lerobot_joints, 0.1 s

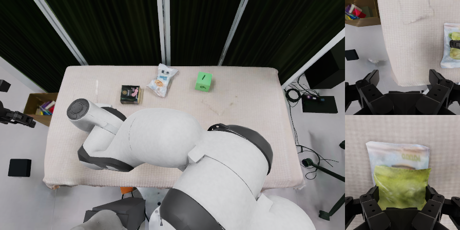R joints 34 41 24 -103 -23 139 26, 365 286 40, 0 0 -100, -2 -100 0, 73. L joints 9 -20 29 -143 12 125 -13, 336 523 267, 1 1 -100, -4 -100 -1, 85. Camera 192 1 853, 35 3 -94, 9 -100 0
{"right_j1.pos": 33.8, "right_j2.pos": 41.0, "right_j3.pos": 23.6, "right_j4.pos": -103.2, "right_j5.pos": -23.4, "right_j6.pos": 139.3, "right_j7.pos": 26.2, "right_grip.pos": 85, "left_j1.pos": 9.4, "left_j2.pos": -20.2, "left_j3.pos": 28.6, "left_j4.pos": -143.0, "left_j5.pos": 12.1, "left_j6.pos": 125.0, "left_j7.pos": -13.1, "left_grip.pos": 100}

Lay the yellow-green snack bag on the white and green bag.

{"right_j1.pos": 33.7, "right_j2.pos": 40.7, "right_j3.pos": 23.7, "right_j4.pos": -103.6, "right_j5.pos": -23.3, "right_j6.pos": 139.2, "right_j7.pos": 26.2, "right_grip.pos": 76, "left_j1.pos": 9.4, "left_j2.pos": -20.2, "left_j3.pos": 28.6, "left_j4.pos": -143.0, "left_j5.pos": 12.1, "left_j6.pos": 125.0, "left_j7.pos": -13.1, "left_grip.pos": 100}
